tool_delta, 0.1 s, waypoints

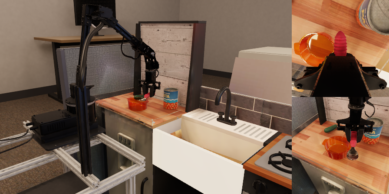R 13 273 950, -2 100 -1, 89 1 -45, 21. Camera 346, 0 29 96, 100 0 0

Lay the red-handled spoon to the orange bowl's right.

R483543515500501514488
